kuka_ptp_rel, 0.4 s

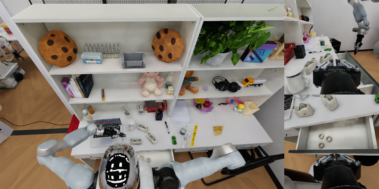R joints -112 -16 -12 136 90 25 18, 135 -246 22, 35 33 -88, 6 -94 -33, 8. L joints 0 -32 71 -87 -62 -24 55, 387 49 160, -12 -96 -26, -99 12 0, 11. Camera -108 -64 1288, 65 -4 -75, -4 -100 2

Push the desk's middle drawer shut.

R: PTP_REL {A1 -1.45, A2 6.55, A3 0.88, A4 -4.34, A5 -2.37, A6 -2.18, A7 -0.35}
R: GRIP(7.4)
L: GRIP(9.8)
